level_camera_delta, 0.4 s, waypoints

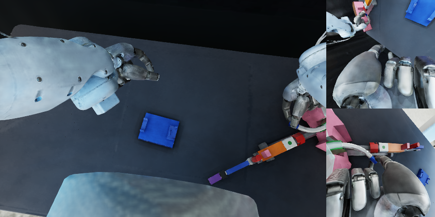R 370 709 200, 16 68 -72, -35 -64 -68, 13, tips -49 -83 194, -46 -101 194, -27 -76 98, -7 -80 92, 11 -87 83. L -24 555 283, 67 74 -10, -44 50 75, 22, tips -46 81 195, -45 111 195, -22 76 100, -3 78 94, 16 85 83. Camera 773, 0 94 33, 100 0 0

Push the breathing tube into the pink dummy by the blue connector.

R522499487502459501487i500500500 L500500500500500500502t500500500i500500500m500500500
